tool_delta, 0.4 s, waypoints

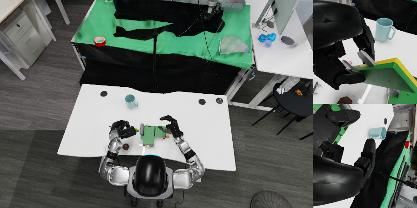R 41 1033 473, -96 13 23, 21 -12 97, 40, tips -10 60 132, -10 111 130, -48 45 63. L -161 1112 449, 38 93 -4, -13 0 -99, 14, tips 6 -80 129, 8 -97 128, -40 -46 63. Camera 1255, 1 86 51, 100 -2 0

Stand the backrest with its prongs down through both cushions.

R502500501500501499496t500500500i500500500 L567475476502555508486
